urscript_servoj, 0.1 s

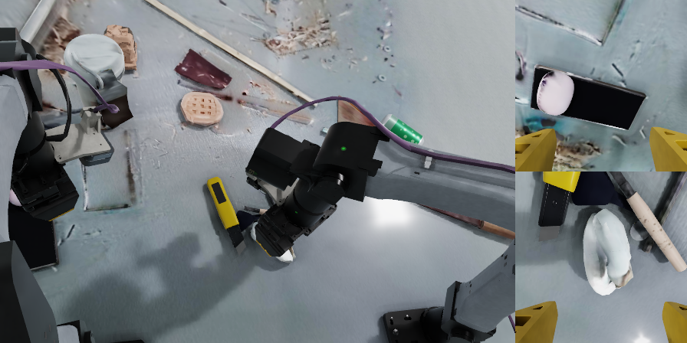R joints 59 106 84 -68 0 24, 177 -20 94, -1 -1 -100, 57 -82 0, 67. L joints 8 84 69 -75 0 68, 242 346 134, -1 0 -100, -87 -50 1, 59. Camera -26 197 697, 44 -26 -86, -12 -97 23
servoj([1.0232, 1.8549, 1.4639, -1.1901, 0.0013, 0.4129]) # right
rq_move(71) # right
servoj([0.1454, 1.4724, 1.2035, -1.3074, 0.0039, 1.1922]) # left
rq_move(92) # left

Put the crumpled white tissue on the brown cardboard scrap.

servoj([1.0246, 1.8945, 1.3746, -1.0615, 0.0021, 0.3340]) # right
rq_move(67) # right
rq_move(91) # left
